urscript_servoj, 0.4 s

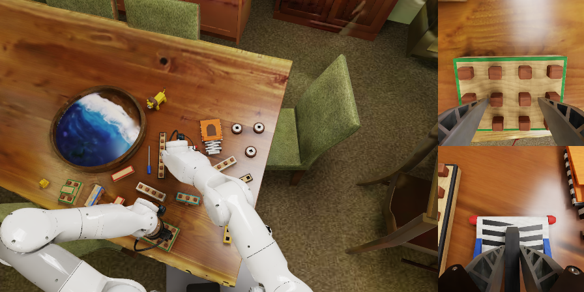R joints 7 -116 -73 -43 -163 21 -30, 587 101 32, 41 2 -91, 4 -100 0, 14. L joints -36 -41 66 -132 -138 31 36, 245 197 50, 0 -1 -100, -45 -89 0, 57. Camera 55 -39 1285, 41 -1 -91, -4 -100 -1
servoj([0.1176, -2.0307, -1.2695, -0.7424, -2.8481, 0.3733, -0.5291]) # right
rq_move(212) # right
servoj([-0.6204, -0.7208, 1.1527, -2.3062, -2.4097, 0.5378, 0.6353]) # left
rq_move(76) # left

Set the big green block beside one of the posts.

servoj([0.1114, -2.0302, -1.2691, -0.7429, -2.8466, 0.3736, -0.5289]) # right
rq_move(255) # right
servoj([-0.6133, -0.7254, 1.1514, -2.3054, -2.4085, 0.5279, 0.6403]) # left
rq_move(154) # left
